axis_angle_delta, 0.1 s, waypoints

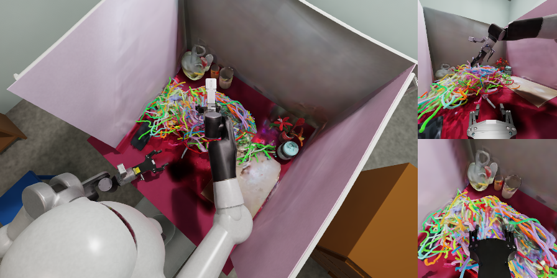R 577 164 157, 42 46 -78, 68 -73 -7, 69. L 271 176 82, 94 -34 -9, -34 -94 0, 61. Camera 276 -105 1118, 19 17 -97, 66 -75 0

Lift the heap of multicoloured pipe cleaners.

right position: -0.1 -0.1 -0.5; rotation: -0.73 0.67 -0.11 0.3; gripper: 2.9
left position: 0.1 0.0 0.0; rotation: 0.42 0.58 0.70 0.3; gripper: 6.0
